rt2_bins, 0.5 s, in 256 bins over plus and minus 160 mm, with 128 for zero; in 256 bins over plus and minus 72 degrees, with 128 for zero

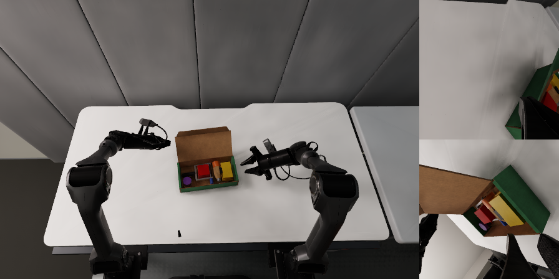R 343 -146 106, 5 74 -68, -62 -50 -60, 30. L 446 170 114, 30 -73 -62, -49 -67 56, 0. Camera -46 5 1025, 49 -1 -87, 0 -100 1

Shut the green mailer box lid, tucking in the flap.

0 128 128 128 128 128 128 179 140 103 110 127 129 127 255
